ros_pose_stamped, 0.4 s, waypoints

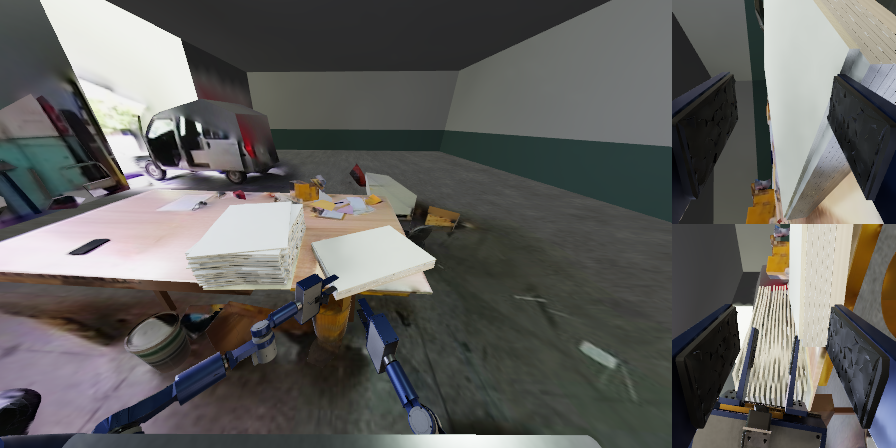R 556 -95 65, 95 31 0, 0 0 -100, 46. L 658 6 77, 72 -67 -16, -11 12 -99, 47. Base. Camera 109 -1 640, 88 0 -47, 0 -100 0
right_pose: {position: {x: 0.5556, y: -0.0952, z: 0.0653}, orientation: {x: -0.572, y: 0.416, z: -0.415, w: 0.573}}
right_gripper: {position: 0.0461}
left_pose: {position: {x: 0.6578, y: 0.0064, z: 0.0770}, orientation: {x: -0.301, y: 0.701, z: -0.592, w: 0.261}}
left_gripper: {position: 0.0470}
base: {forward: 0.0000, left: 0.0000, turn_left: 0.000}

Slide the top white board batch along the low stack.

right_pose: {position: {x: 0.5562, y: -0.0957, z: 0.0646}, orientation: {x: -0.572, y: 0.416, z: -0.415, w: 0.572}}
left_pose: {position: {x: 0.6580, y: 0.0038, z: 0.0763}, orientation: {x: -0.304, y: 0.699, z: -0.592, w: 0.260}}
left_gripper: {position: 0.0462}
base: {forward: -0.0001, left: 0.0002, turn_left: 0.000}
